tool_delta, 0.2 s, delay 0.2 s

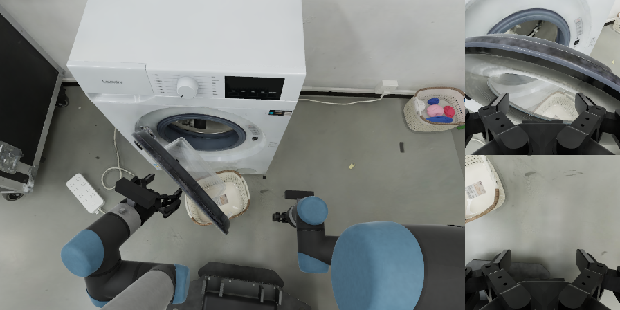R 216 974 94, 0 100 0, 100 0 -5, 85. L -191 716 167, 34 68 65, 89 0 -46, 85. Camera 1374, 0 94 34, 100 0 0

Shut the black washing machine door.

R500500500500500500501 L553523560522508481501
